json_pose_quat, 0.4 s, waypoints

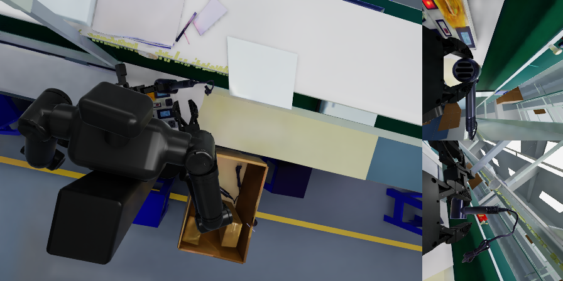R 155 -123 282, 90 43 -8, 31 -76 -57, 67. L 206 -11 215, 45 -69 -56, 12 -58 81, 69. Camera 103 -179 1401, -8 -10 -99, 24 -97 8
{"right": {"position": [0.155, -0.123, 0.282], "rotation": [0.344, -0.732, 0.060, -0.585], "gripper": 0.067}, "left": {"position": [0.206, -0.011, 0.215], "rotation": [0.432, 0.870, 0.157, 0.181], "gripper": 0.069}}

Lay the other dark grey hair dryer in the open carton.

{"right": {"position": [0.155, -0.123, 0.283], "gripper": 0.066}, "left": {"position": [0.208, -0.014, 0.220], "rotation": [0.438, 0.866, 0.155, 0.183], "gripper": 0.029}}
